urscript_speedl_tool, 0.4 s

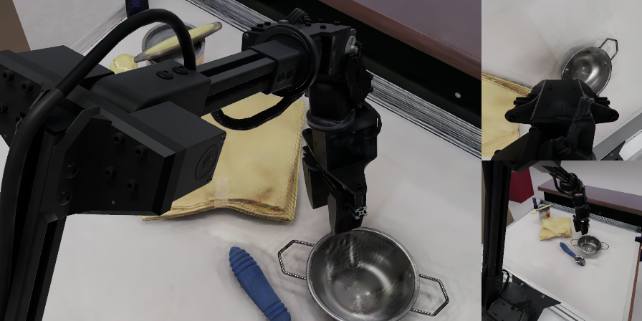R 83 563 348, 11 94 -31, 36 -33 -87, 36. Camera 621, 0 82 58, 100 0 0

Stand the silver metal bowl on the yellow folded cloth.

speedl(in_tool([0.003, -0.001, 0.043, -0.02, 0.08, -0.12]), a=5)
rq_move(91)
